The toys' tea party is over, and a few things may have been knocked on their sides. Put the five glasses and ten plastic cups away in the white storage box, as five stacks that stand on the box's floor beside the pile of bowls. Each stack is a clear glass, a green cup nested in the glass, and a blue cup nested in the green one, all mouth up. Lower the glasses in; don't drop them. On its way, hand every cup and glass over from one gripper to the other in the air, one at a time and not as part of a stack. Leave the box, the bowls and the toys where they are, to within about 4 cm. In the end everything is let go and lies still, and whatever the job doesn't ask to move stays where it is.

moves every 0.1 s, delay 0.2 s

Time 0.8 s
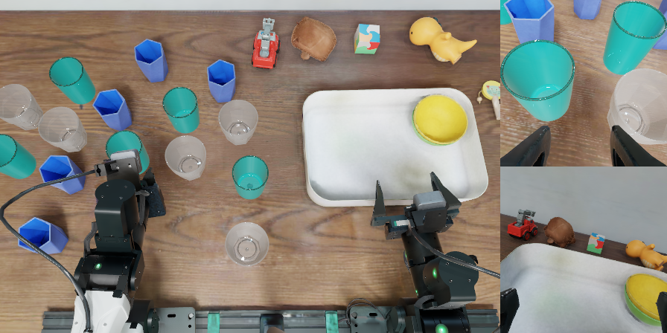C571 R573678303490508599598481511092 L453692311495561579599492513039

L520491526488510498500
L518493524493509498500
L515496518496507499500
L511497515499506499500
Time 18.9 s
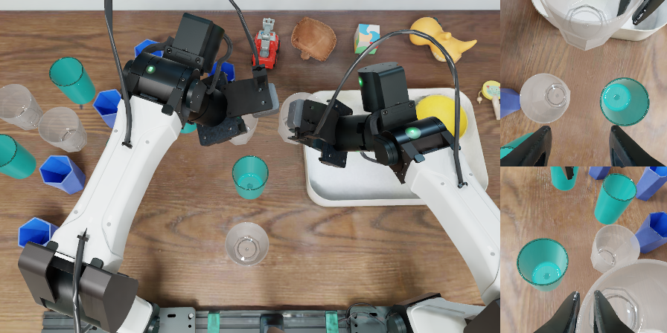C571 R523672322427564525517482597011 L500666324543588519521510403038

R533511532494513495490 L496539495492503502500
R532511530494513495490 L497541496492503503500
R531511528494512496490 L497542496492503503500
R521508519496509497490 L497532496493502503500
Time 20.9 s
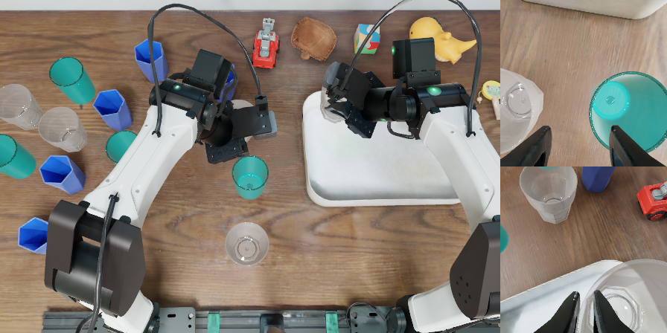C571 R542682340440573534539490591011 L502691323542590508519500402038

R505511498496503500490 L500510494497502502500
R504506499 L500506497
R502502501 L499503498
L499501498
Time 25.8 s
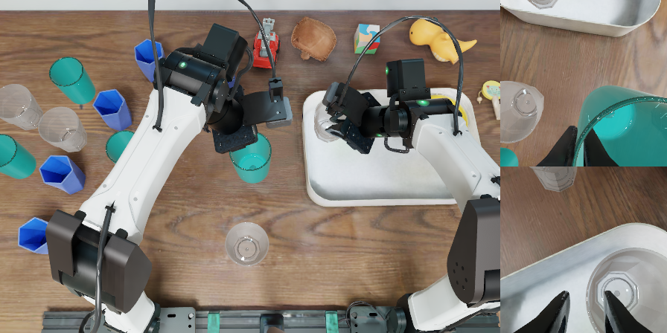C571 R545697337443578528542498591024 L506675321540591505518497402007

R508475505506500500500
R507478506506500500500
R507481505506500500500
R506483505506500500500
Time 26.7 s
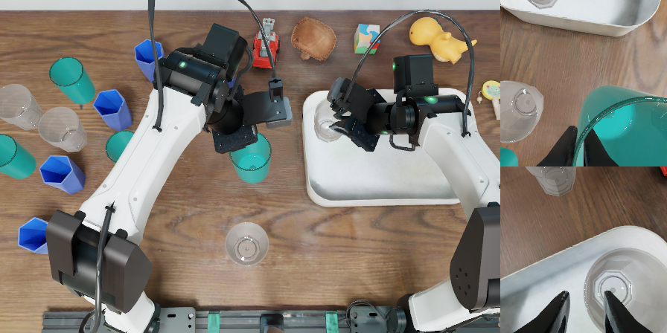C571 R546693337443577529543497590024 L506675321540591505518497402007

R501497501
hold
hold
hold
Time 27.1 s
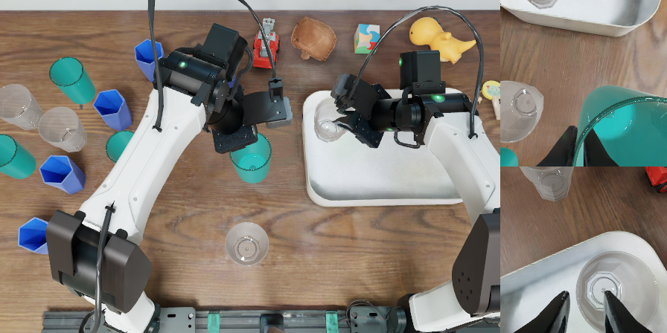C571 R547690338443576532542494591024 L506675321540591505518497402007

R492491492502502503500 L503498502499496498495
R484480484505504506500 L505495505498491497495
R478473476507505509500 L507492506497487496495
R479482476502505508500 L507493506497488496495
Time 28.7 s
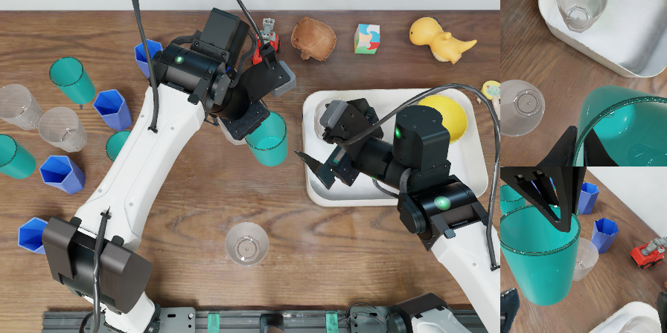C571 R529660318431544558556482581092 L509667327546587516552488415007

R495504494497507504500 L507501504496493497495
R496508496497506503500 L507502504497494498495
R497509496497506502500 L507504503497495498495
R497509497497505502500 L507504503497495498495
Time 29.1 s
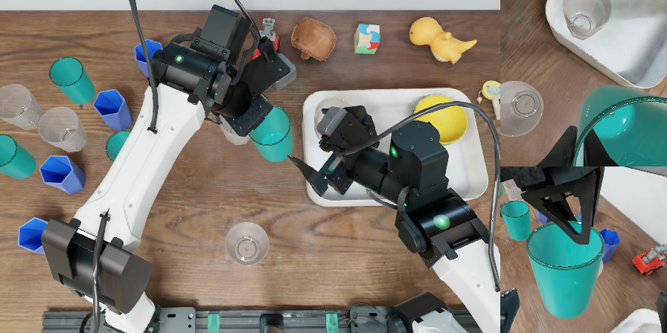C571 R527656315431540560559484579092 L510665328547586518557485419007

R496508497498505502500 L507503504497496498495
R496508497498505502500 L507503504497496498495
R497510498497505501500 L507504503498497499495
R499512500496504500500 L507507502497497499495
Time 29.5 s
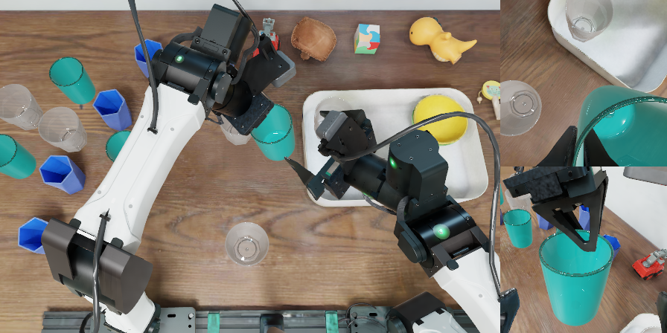C571 R525654313430536562561484578092 L511664329548586519561483422007

R500513502496504500500 L506507502497498500495
R500514502496503499500 L505507502
R500514501496503499500 L505507503
R500513501497503499500 L504507502
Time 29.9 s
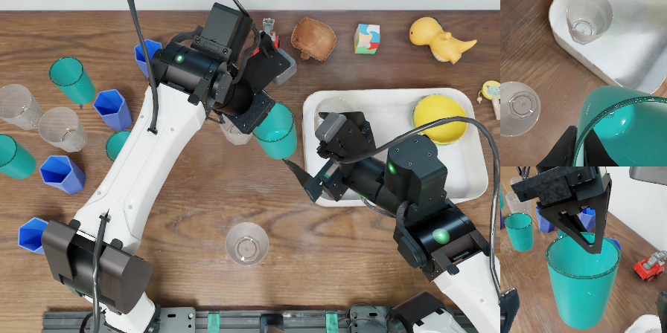C571 R525653312431535563562485577092 L511664329548586519562483423007

R500512501497503499500 L503505502
R500508502 L501501501
R500504502
R499504501
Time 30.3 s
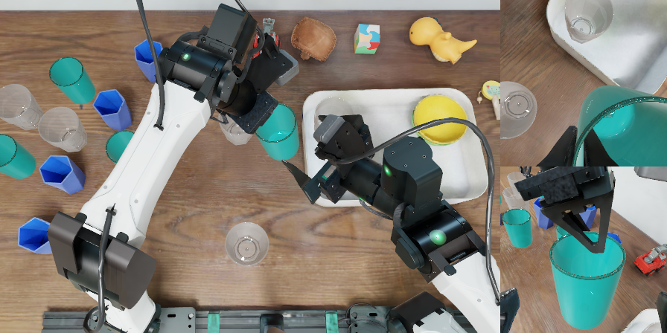C571 R525656312432537564564486576092 L512666329547586517562481424007

R499504500
R499503500
hold
hold
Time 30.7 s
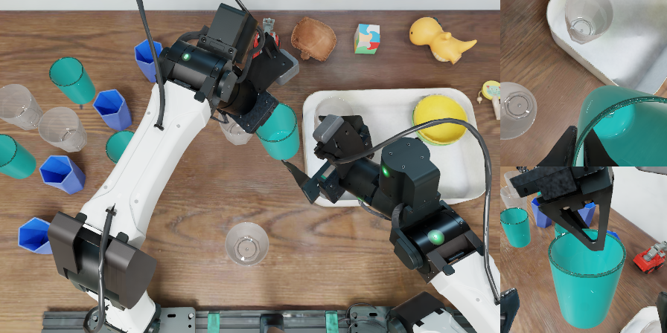C571 R525656312433538564565486575092 L512666329548586518563481424007

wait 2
R491505508501499502500
R483510517502499504500
R479517520499499503500
R480520519497500501500
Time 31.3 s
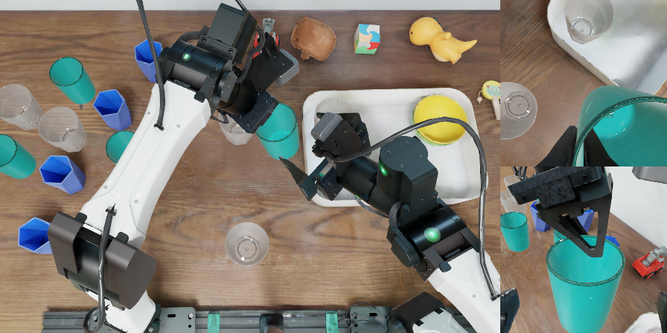C571 R523656315432534565564485575092 L512666330547586518563481424007

R480515519
R480511519
R487503514
R494492509
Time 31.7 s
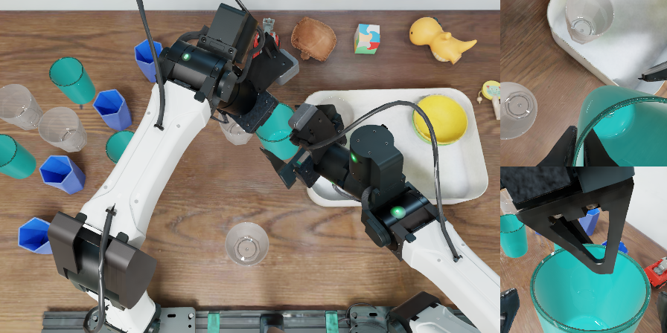C571 R515664321431535563563488576092 L512666330547586518563481424007

R498483507503501503500
R498482506504501503500
R498483505503500502500
R498485505503500502500
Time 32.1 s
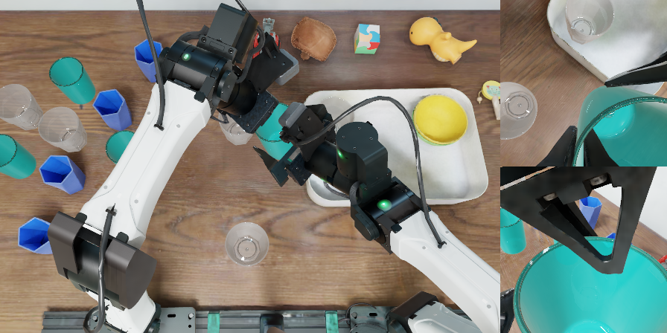C571 R513667322432537563564489576092 L512666330547586518563481424007

R499488504
R500496502
R500498501500500500469
R501499501500501500469
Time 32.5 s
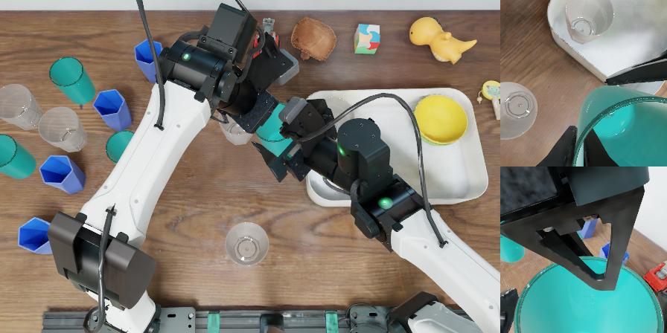C571 R513664323431534564564488576092 L512666330547586518563481424007

R501500501500501500485
R501500501500500500488
R500500500500500500488
R500500500500500500489
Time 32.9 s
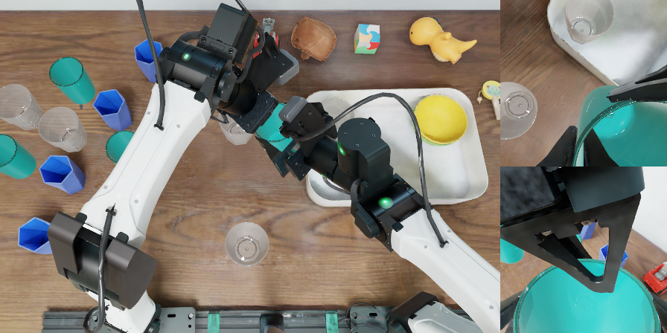C571 R513663324431534564564488576073 L512666330547586518563481424007

L500500500501500500517
L499500500500500500517
L499500500500500500513
L498500499
L490489500499498500500
L481477501499496501500
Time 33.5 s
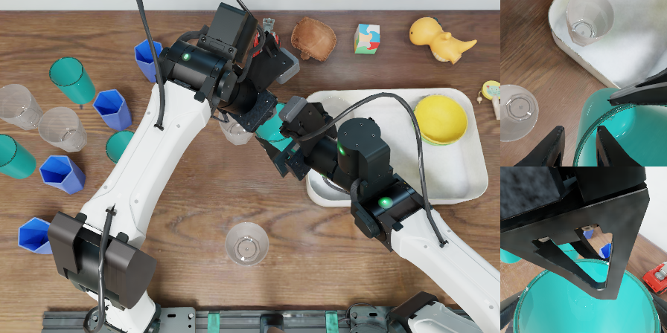C571 R513663324431534564564488576073 L513666330548586518563481424022

R511502509500500502490 L477483512501491501500
R523504518500500504490 L475498524502486502500
R522505517500500504490 L480509519499488503500
R521508513499497504490 L479519522497485504500
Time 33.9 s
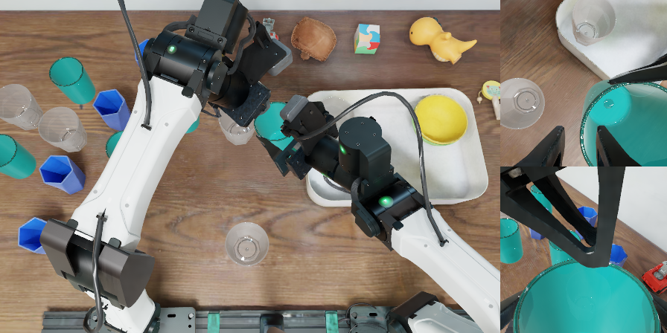C571 R515663326432533565565488575073 L509660331547586521566482427022

R520511511498495504490 L478527527497482505500
R519512509498496503490 L478530526496482505500
R520513509498495503490 L475537524494480506517
R521511510500494504490 L473539526494479506517
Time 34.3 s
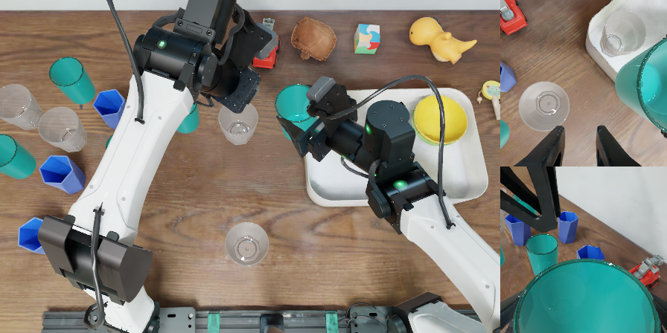C571 R523663333432529567568491573073 L504661339542585530575486436022

R520512509499495504490 L475536523493481506508
R519512508499495504490 L473538524493479506500
R520510509500494504490 L473538527494478506500
R519509509500495504490 L475533524496480505500
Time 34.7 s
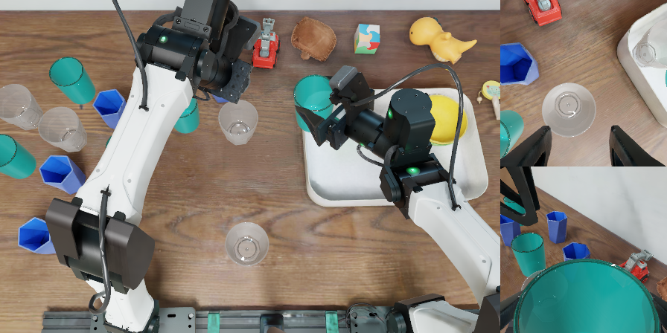C571 R531665339430526567568495573073 L498668347533588535586488450038

R520509510499495504490 L473534524495479505500
R520505511501495504490 L472534527496478506500
R518502511501495504490 L474532524496480505500
R516503509501495504490 L473530527497480505500
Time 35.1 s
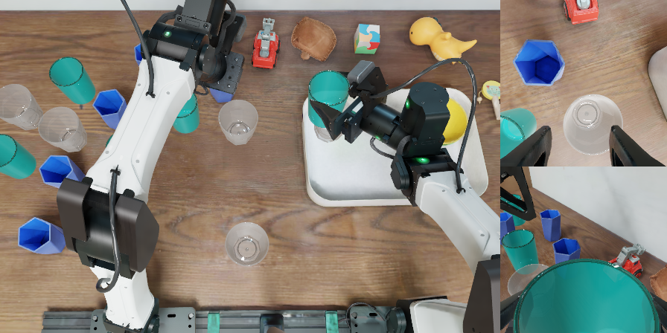C571 R539669344429524566568499574073 L493676355523589539594490466038

R513504507502495504490 L473525528499479505500
R512504505501496503490 L475521527500481505500
R508507502500497503490 L477524522499483504500
R505506500501497502490 L480523519499486504500
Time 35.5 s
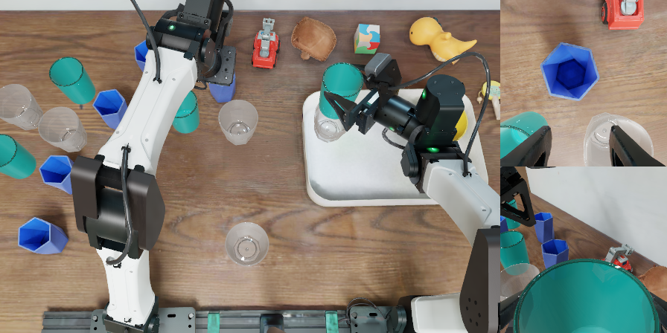C571 R544670348427521565567500575073 L488683361514591540598493481038

R504508500500497502490 L482522517499488503500
R504509499 L484519514499490503500
R503509498 L487518510499492502500
R502508497 L489516508499494502500
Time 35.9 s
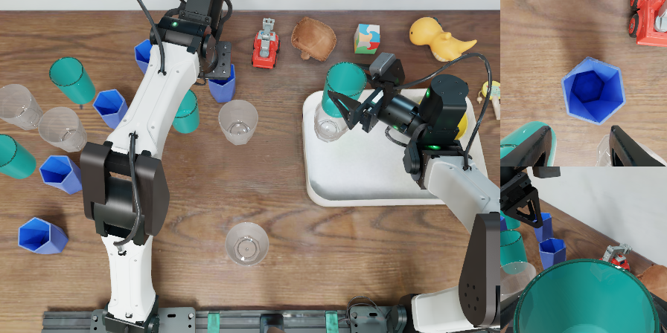C571 R546673350426520564566501575073 L484689367506591540600496494038

R501508497 L490516507499495502500
R502511496 L490518506498496502500
R502512495 L490519505498496502500
R502513494 L490519505498496502500
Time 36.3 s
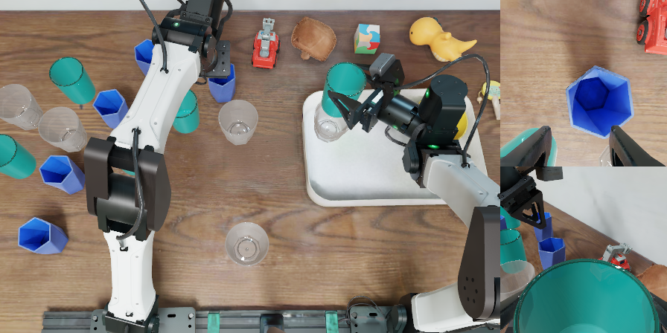C571 R547673350425519564565501576073 L483691369504591541600496497038

R502513494 L490517503498497502500
R502513493 L490516501498497502500
R502512493497499501490 L490515500497497502500
R502511493 L490516498496497502500
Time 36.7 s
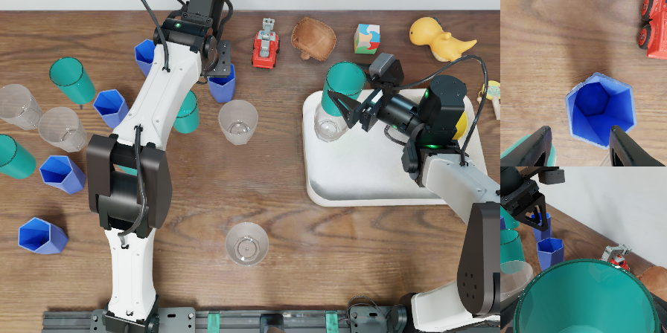C571 R547674351425518564565500576073 L484693371504590542600496498038

R502512493497499500490 L490516498496497502500
R502512493497499500490 L490516498496497502500
R501509494 L491515498497497502500
R500506496 L494510497497498502500
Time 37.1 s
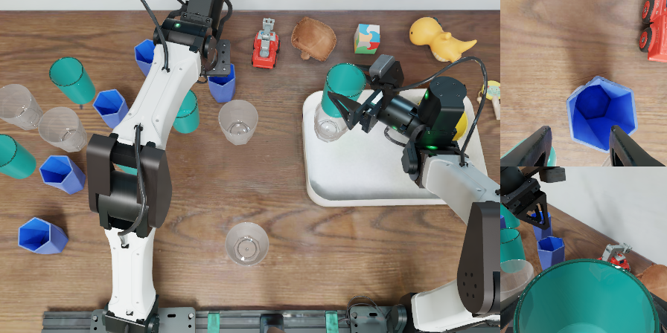C571 R547675350425518564565501576073 L483694372504590543600496499038

R500503498 L498506497
L499503498
hold
hold
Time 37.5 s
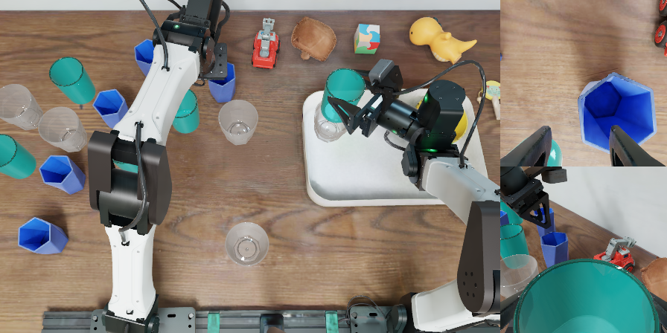C571 R547677349425519563564502576073 L481697371501592540600498501038

hold
R500515501 L503509500500496500500
R501529501502500500490 L505518500500491500500
R501529500 L505518500500492500500
R500534498 L504519501500493500500
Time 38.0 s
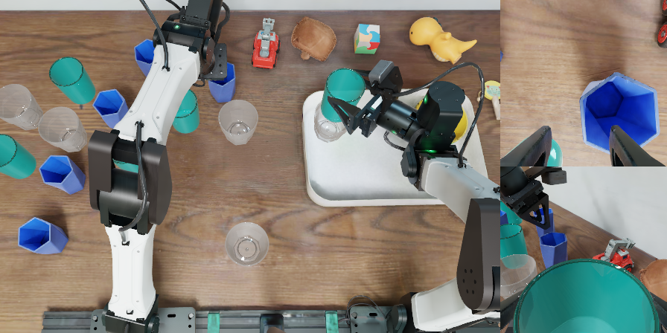C571 R547678350425518563564500577073 L480698371500592540600498503038

R500531500 L506517503501496500500
R500535500 L505518506
R500538498498500501490 L503520506500499500500
R500522499 L503514504
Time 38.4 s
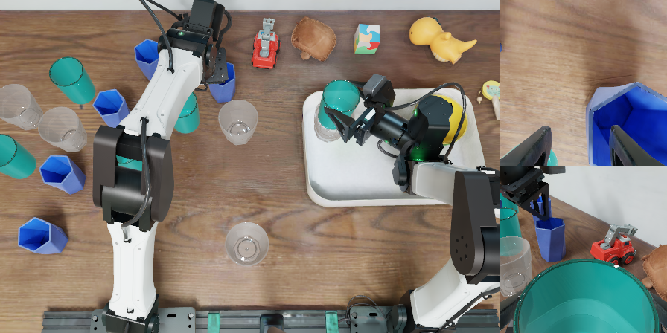C571 R547690349425517563564500577073 L479704372497591540599499511038

R500510499 L503508502
L504502501
L504500502
L503500502
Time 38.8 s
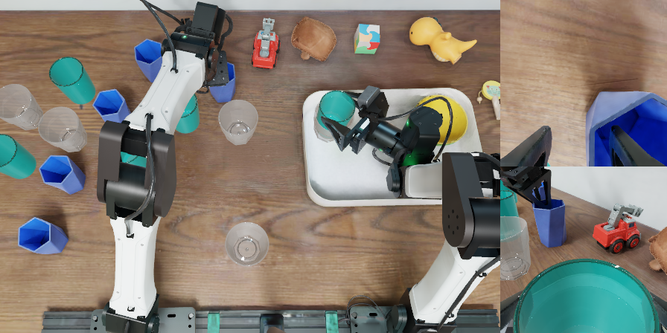C571 R547698349425518563564501577073 L479708373496592539599499512038

L503500501
R500499501500500500516 L503500501
R500500500500500500516 L503501500
R500499501500500500511 L502501500
R500500501 L502501500
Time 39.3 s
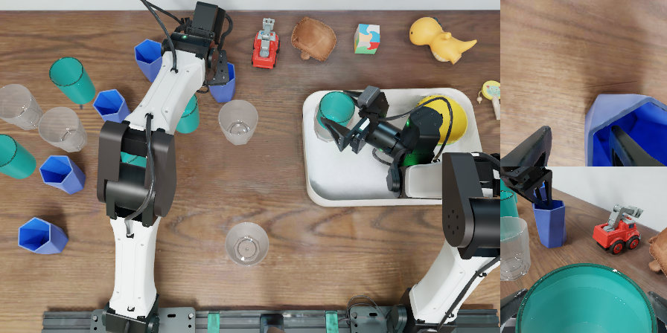C571 R547698349424518563564500577082 L480708373496591540599498512038

R506487496 L502501499500500500462
R512474491 L502500499500500500462
R512471491 L502500499500500500486
R511458491506499500500 L499501497
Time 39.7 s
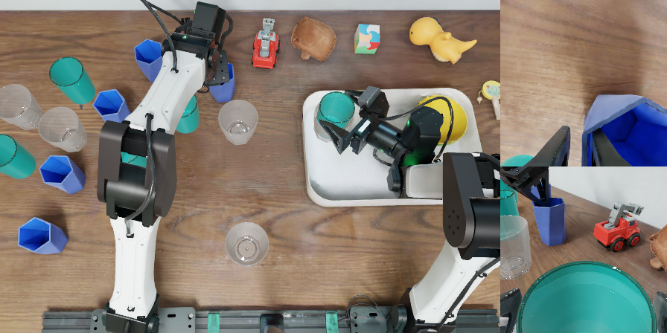C571 R548698348425519563564503576087 L480708374497591541599498512010

R510460487504499499500 L499500498
R511460486504499499500 L499499498
R506468491506498499500 L499499498
R501482494505498499500
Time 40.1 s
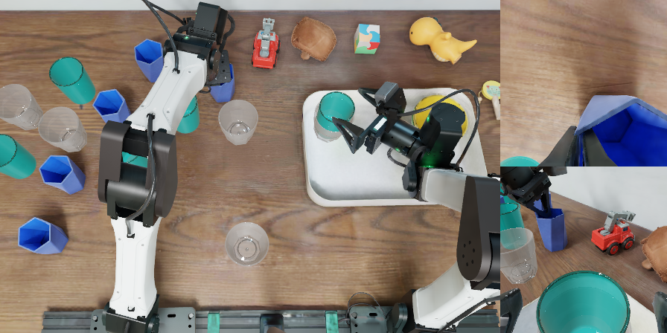C571 R553688345425519564566505575087 L481708374497591541599498512006

R499493496502498499500 L500491498
R499495497 L500483499
R499494498502499498500 L501468501
R499493499503500498500 L503454505504501499496
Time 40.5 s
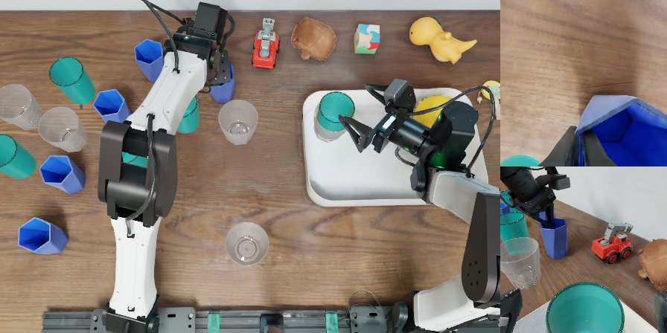C571 R554683344425517563565503576087 L481708374497591541599498512005

R500492499504500498500 L505442513509501497496
R500494500503500499500 L506438514511501497496
R500497500 L506440513511501497496
L505450512510501497496
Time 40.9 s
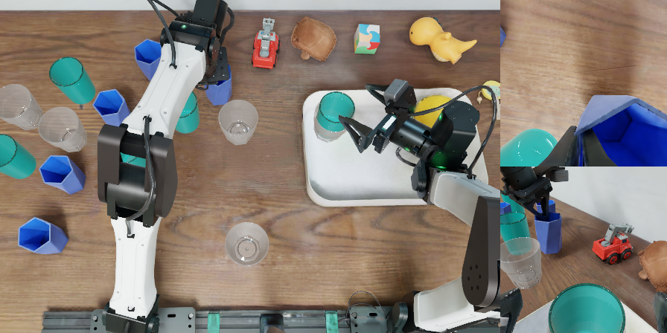C571 R554683343424517563564502577087 L479702370494594534599501513005

L505453511511501497496
L505455509510501497496
L505455508510501497496
L505453509511501497496
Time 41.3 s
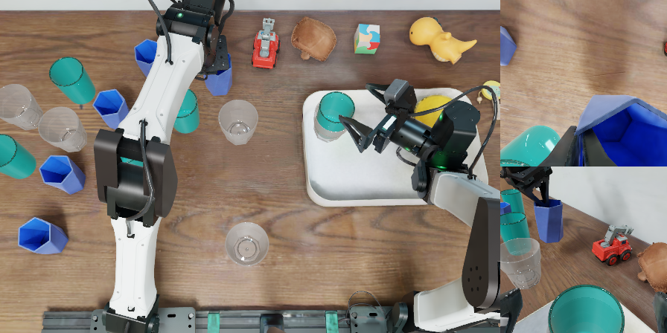C571 R554682343424517563564501577087 L480694371495593536599500513005

L505457508510501497496
L505457507510501497496
L505458508510501497496
L505459507510501497496
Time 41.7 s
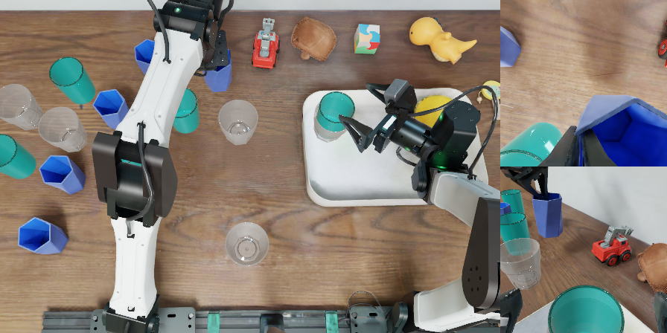C571 R554682343424517563564501577087 L480689372495592538599500513005

L505459507510501497496
L505463506509501497496
L505465507509501497496
L505468507509501497496
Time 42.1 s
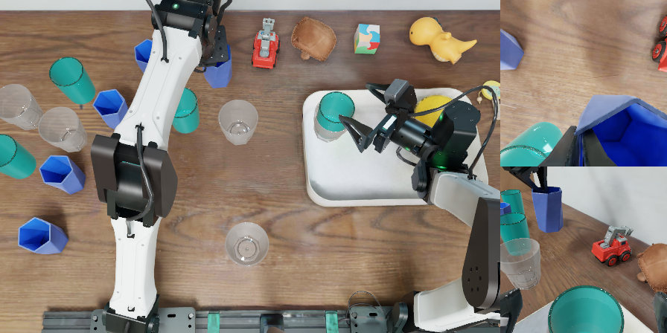C571 R554682343424517563564501577087 L480686372496592539599499513005

L505470506508501498496
L505472506508501498496
L505472506508501498496
L503477505507501498496
